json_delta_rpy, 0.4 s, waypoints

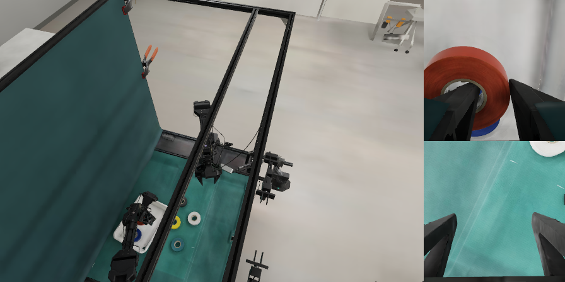R -113 -201 207, -16 38 -91, 89 46 4, 65. L 181 78 72, 0 0 -100, -99 13 0, 24. Camera -314 368 1459, 17 -55 -82, -95 -30 0

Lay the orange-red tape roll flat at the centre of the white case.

{"right": {"rotation": {"roll": 0.0, "pitch": 0.0, "yaw": 0.1}, "grip": 1.00}, "left": {"position": {"x": 2.5, "y": -0.7, "z": -18.9}, "rotation": {"roll": -0.9, "pitch": -0.2, "yaw": 0.1}, "grip": 0.00}}
